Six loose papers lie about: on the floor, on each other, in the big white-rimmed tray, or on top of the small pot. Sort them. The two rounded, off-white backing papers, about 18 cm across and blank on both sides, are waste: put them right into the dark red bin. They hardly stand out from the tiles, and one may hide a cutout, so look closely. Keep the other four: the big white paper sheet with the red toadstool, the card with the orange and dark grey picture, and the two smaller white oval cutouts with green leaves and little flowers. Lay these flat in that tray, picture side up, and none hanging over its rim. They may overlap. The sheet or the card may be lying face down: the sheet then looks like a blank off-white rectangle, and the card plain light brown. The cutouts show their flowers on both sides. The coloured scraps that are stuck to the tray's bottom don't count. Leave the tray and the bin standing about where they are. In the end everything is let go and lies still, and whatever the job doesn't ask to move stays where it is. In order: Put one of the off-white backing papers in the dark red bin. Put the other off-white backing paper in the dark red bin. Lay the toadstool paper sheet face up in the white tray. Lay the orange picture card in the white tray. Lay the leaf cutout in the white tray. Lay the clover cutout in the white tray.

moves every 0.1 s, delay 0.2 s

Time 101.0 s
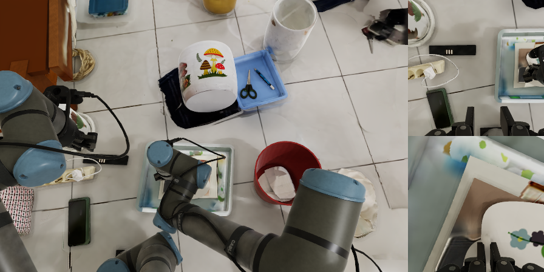C571 R463767302500600500594500535008 L414677306500600500600500494031

R497500500
R498498500
R498498500
hold
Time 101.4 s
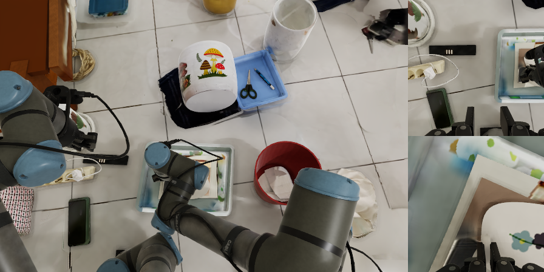C571 R461768302500600500594500535008 L414677306500600500600500494031

hold
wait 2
R500500500500501500524
R500500500500501500524
R500500500500500500524
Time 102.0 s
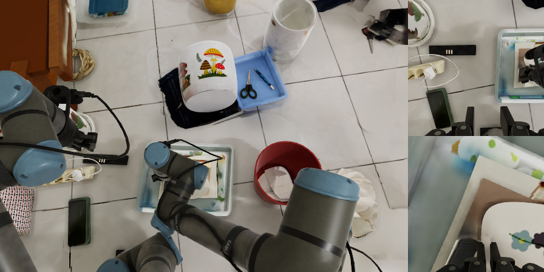C571 R461768302500600500594500535008 L414677306500600500600500494031

R500500500500500500515
hold
hold
hold
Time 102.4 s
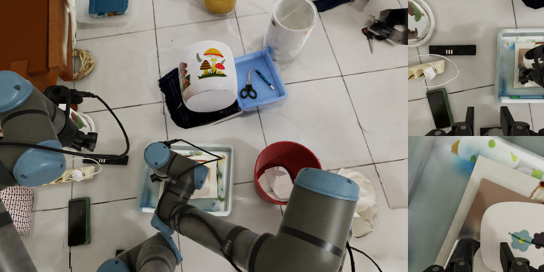C571 R461768302500600500594500535032 L414677306500600500600500494031

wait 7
R500491500
R500483500
R503461500
R507447500
